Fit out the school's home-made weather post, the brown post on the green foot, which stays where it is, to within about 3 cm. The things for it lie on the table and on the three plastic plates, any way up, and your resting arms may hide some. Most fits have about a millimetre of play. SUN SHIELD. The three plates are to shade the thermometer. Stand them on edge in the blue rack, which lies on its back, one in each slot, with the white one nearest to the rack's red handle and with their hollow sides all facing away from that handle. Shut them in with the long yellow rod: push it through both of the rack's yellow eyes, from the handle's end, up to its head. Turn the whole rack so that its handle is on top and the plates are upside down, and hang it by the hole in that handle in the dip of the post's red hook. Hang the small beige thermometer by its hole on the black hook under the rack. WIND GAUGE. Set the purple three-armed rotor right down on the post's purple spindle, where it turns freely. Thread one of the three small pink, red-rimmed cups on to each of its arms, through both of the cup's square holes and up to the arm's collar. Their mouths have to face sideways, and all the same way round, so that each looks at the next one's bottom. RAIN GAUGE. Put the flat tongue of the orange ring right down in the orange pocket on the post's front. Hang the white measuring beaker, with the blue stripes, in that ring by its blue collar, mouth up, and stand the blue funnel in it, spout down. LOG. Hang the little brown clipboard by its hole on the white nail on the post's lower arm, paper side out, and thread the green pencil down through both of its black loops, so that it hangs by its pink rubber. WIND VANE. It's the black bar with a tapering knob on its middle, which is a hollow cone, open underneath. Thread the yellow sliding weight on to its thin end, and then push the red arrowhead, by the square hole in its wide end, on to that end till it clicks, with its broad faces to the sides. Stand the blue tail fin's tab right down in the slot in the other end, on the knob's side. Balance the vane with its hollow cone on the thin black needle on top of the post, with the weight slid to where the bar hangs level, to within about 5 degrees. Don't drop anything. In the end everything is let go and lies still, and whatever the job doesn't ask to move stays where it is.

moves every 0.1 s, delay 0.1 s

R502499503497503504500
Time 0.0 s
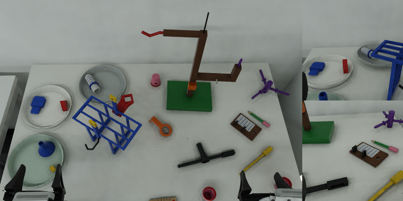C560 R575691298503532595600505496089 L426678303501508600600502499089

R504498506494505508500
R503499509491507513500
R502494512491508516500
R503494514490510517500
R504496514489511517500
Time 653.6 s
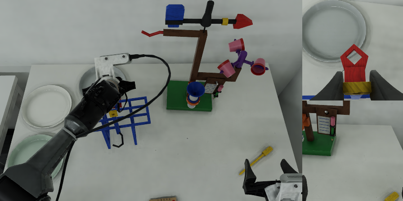C560 R574675302502534594600498499087 L471673362493578562599498514022

L490493510510484507490
L491495508509490507490
L491497506507495506490
L491497504506498506490
L492498504505500507490
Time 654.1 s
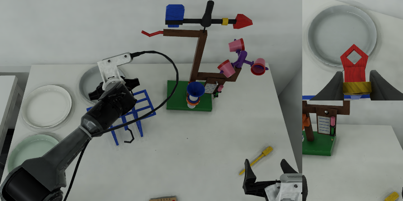C560 R574675302502534594600498499087 L471675364480574564595498531022

L493496504505501507490
L493495505505501506490
L493496505505501506490
L493497505505501506490
L493496505505501506490
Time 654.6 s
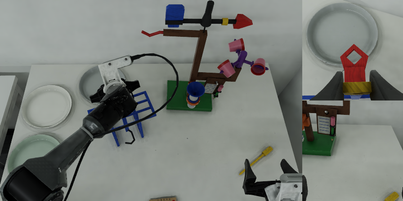C560 R574675302502534594600498499087 L471678364480574565595498532022

L492494504505501506490
L491493504504501506490
L491494504504501506490
L492494504504501506490
L492494504504501506490
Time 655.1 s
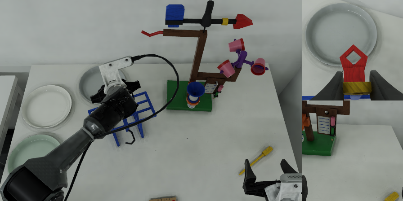C560 R574675302502534594600498499087 L471678364480573565595497532022

L492494503503501506490
L492494503503500505490
L493494502502500505490
L495494502502500503490
L497495501
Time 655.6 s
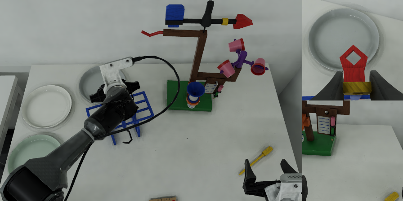C560 R574675302502534594600498499087 L470678365478570568595501530022

L498496500
L498497499
L498497499
L499498499
L499498500
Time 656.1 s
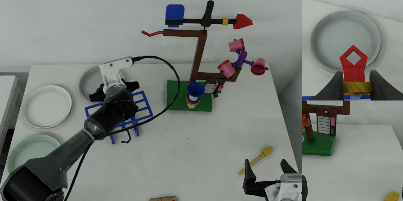C560 R574675302502534594600498499087 L470678365477570568595502530022

L500498500
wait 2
L500496499501500499490
L499493498503500498490
L499493498503500498490
L500500499
L502507500
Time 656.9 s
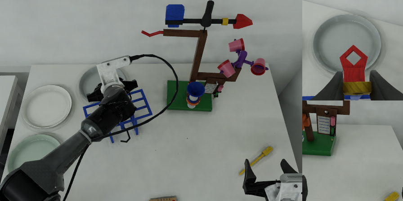C560 R574675302502534594600498499087 L469675365477568569595500531022

L503511501500501500490
L504512501
L504509502
L504508502
L504507501
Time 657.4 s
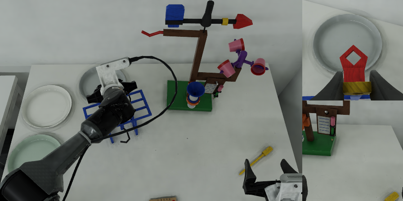C560 R574675302502534594600498499087 L468676365477568570595500531022

L504507501
L504507501
L503506501
L502505501
L501503500
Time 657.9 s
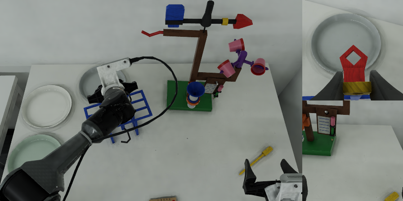C560 R574675302502534594600498499087 L469678365478568570595499531022

hold
hold
hold
hold
L500500500499500501518
L500500500499500501518
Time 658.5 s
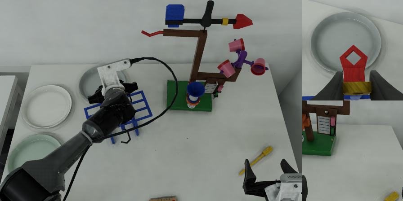C560 R574675302502534594600498499087 L469678365478568570595500531025

L500500500500500501512
hold
hold
hold
L501494493499500500500
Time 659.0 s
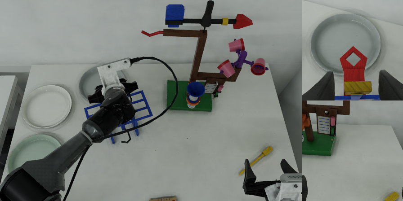C560 R574675302502534594600498499087 L469678365478568570595500531039

L503486486498499500500
L504481482
L505478479
L506480480
L507483482501500498500
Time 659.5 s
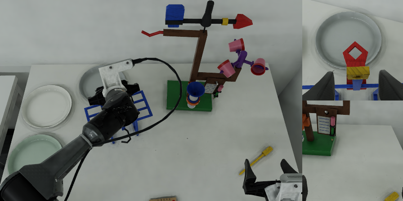C560 R574675302502534594600498499087 L470673360476568569595502531039

L505488488
L502493493
L500497497
L500498498
L500498498
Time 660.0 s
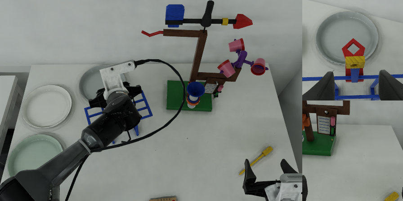C560 R574675302502534594600498499087 L472670357477568569595501531039

L500498498
L500498498
hold
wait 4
L490501496498499495500
L479501492496498490500
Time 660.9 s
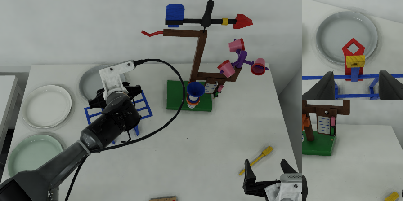C560 R574675302502534594600498499087 L472669356478569569595500531039

L470503488494496486500
L465504487493495485500
L464511490492494487500
L465518495492494489500
L470521499493495491500
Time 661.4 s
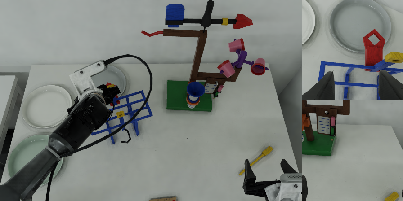C560 R574675302502534594600498499087 L458670350484578561590487541039

L471525501494496492500
L471527503495496492500
L469528504495495492500
L481521505497497493500
L482522505498496493500
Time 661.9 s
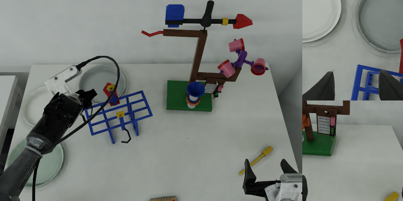C560 R574675302502534594600498499087 L443679349485584551585484551039

L479525506498495492500
L474530506497493491500
L480525506497495493500
L480527506498494492500
L477531505498492491500
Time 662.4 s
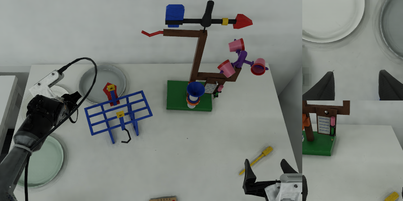C560 R574675302502534594600498499087 L432686349486587546579481559039

L472535505498490490500
L480529505499492491500
L479527505500491491500
L476528504501490490500
L470531503502487488500
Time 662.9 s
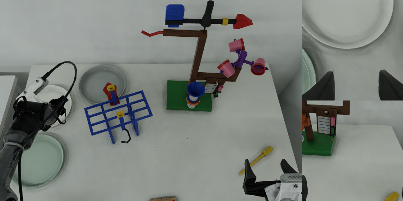C560 R574675302502534594600498499087 L421696348487590542570478568039

L480524504502490491500
L480523504503489491500
L476524504504488491500
L471527503504486490500
L480522503504489492500
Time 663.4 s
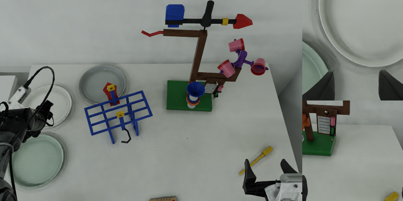C560 R574675302502534594600498499087 L410704347489591541557472577039

L483518504504490493500
L485516504505490494500
L484516504505490494500
L485515504504490494500
L487513504504491495500
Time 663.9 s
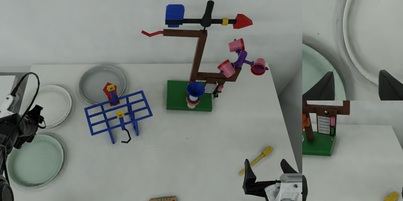C560 R574675302502534594600498499087 L403710346490590541547468582039

L490511504504492495500
L493509505504494496500
L493507506504494496500
L492506506505493496500
L490506507505492496500
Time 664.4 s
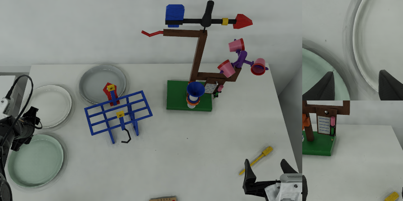C560 R574675302502534594600498499087 L400712346490590542542466584039

L489506507506492496500
L492505506505493496500
L494505506504494497500
L496504506503495497500
L497504506503495498500
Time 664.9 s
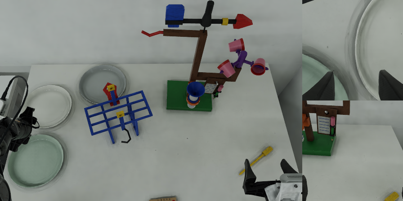C560 R574675302502534594600498499087 L397712346490589544539463584039

L497504506503495498500
L497504506503495498500
L498503504503497498500
L499502503502497498500
hold
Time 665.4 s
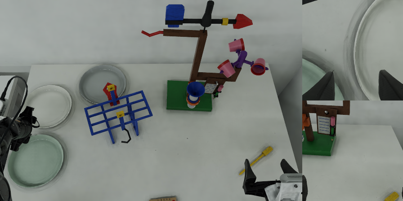C560 R574675302502534594600498499087 L397713347490588545535461585039

hold
hold
hold
L501505507501501500490
L502510515502502501490
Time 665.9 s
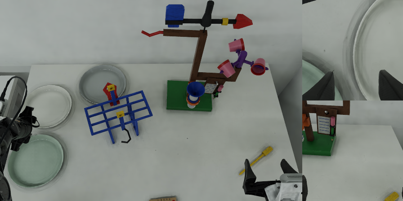C560 R574675302502534594600498499087 L397714348490588546534460585037

L500515517502502501487
L499514517502502501492
L499510514
L500507511
L500505510
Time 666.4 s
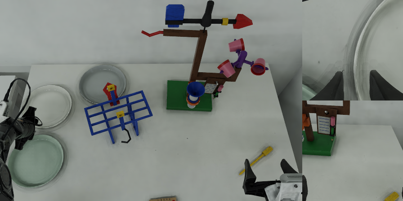C560 R574675302502534594600498499087 L396721351490588546533459585022

L500504509
L500504508501501501500
L500502507
L500500505
L500499502500500500500
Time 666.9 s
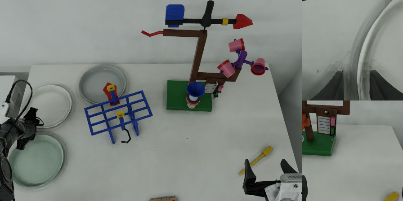C560 R574675302502534594600498499087 L395725353490588546533460585022

L501498502
L501497502
L501497502
L501497502
L502497502
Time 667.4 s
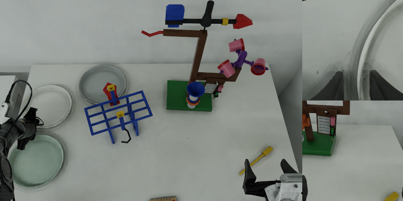C560 R574675302502534594600498499087 L395725353490588546532459586022

L502497502
L502497501
L501498501
L502498501
L501498501
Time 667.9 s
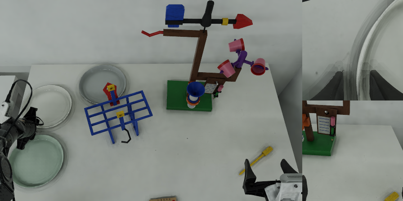C560 R574675302502534594600498499087 L395725353490588545533460586022

hold
hold
hold
L500498500501500501478
L500498500501500501478
L500499500501500500492
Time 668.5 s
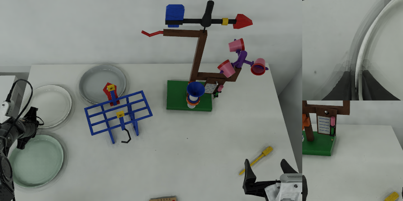C560 R574675302502534594600498499087 L395725353490588545533460585006

hold
hold
hold
hold
hold
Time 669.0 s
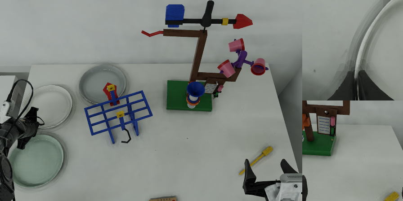C560 R574675302502534594600498499087 L396725353490588546534460585002

hold
hold
L497483499
L495468497500499501499
L499461494502499500499
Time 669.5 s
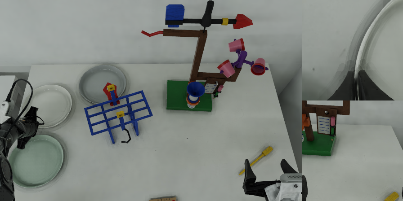C560 R574675302502534594600498499087 L396722353490588546534459585002

L502461492503499499499
L513454495510501499499
L523447498515502498499
L529445498518505500499
L531447498518508501499
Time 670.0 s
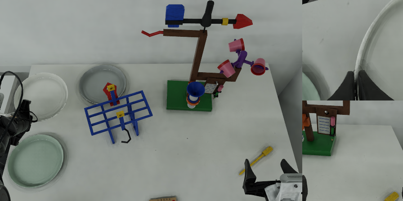C560 R574675302502534594600498499087 L400702351491581557534448579002

L529455497515512506499
L526461497513513510499
L524467498511514513499
L522469498511514514499
L522468498512513513499
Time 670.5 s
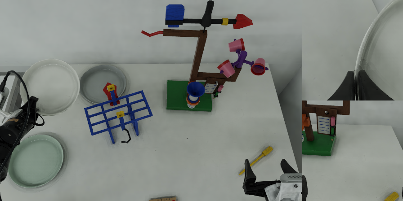C560 R574675302502534594600498499087 L412684349496567574552438559002

L522466498514512512499
L522463498517509510499
L522461497519506508499
L520464498518506509499
L517467499516506512499
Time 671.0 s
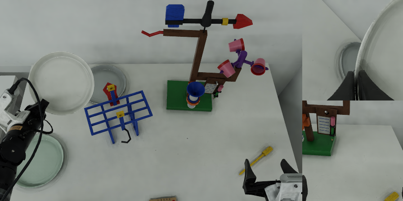C560 R574675302502534594600498499087 L422669345501548588570437534002

L515472500514506516499
L513474500512506518499
L513476500512506519499
L512477501511506520499
L512478501511506521499
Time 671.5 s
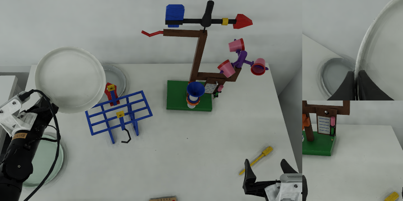C560 R574675302502534594600498499087 L430656343503530595584447514002

L512479501511505522499
L512479501512504523499
L512478501512504523499
L512478501512503524499
L512477501512503523499
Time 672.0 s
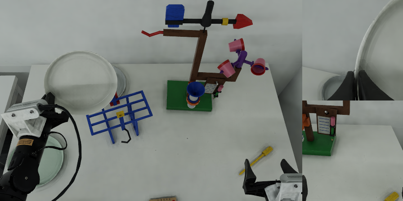C560 R574675302502534594600498499087 L436647340507515599596472497002

L512478501512502523499
L512479501512501522499
L513479501512501523499
L514480501512500523499
L514481501512500523499
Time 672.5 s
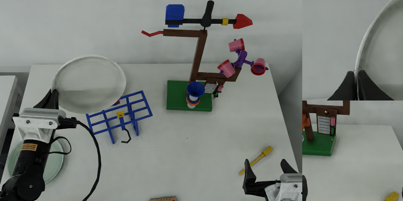C560 R574675302502534594600498499087 L442638337511501599599502489002

L514482501512499523499
L515486502511499523499
L517488504510499525499
L518489505510498525499
L520488506510498526499
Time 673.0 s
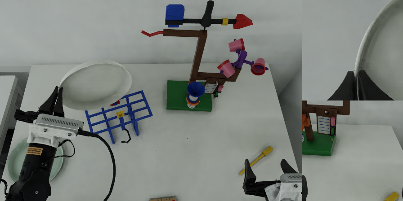C560 R574675302502534594600498499087 L447632335514489598594532490002

L520488506510497525499
L520488507510497524499
L521491509508496524499
L523494511507496524499
L525507517500496523499
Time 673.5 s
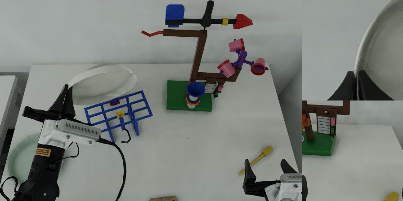C560 R574675302502534594600498499087 L454628334517482597580560497002

L525518523494496520499
L520530527488497515499
L515536528484498511499
L512529523487500507499
L511526523488501507499
